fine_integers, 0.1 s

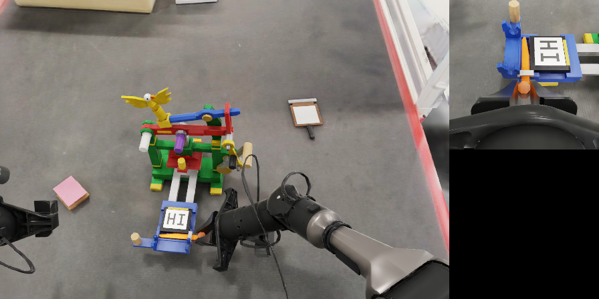R 293 23 76, 6 74 -67, 100 -8 0, 15. L 279 308 236, 67 2 -75, -3 100 0, 84. Camera 22 -23 795, 56 0 -83, 1 -100 0
29265,2292,7553,-18064,-16672,-7977,1471,27868,30808,23629,-321,24117,96,8440

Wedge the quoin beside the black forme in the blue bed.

29266,2306,7543,-18051,-16700,-7972,0,27867,30809,23630,-334,24131,105,8449
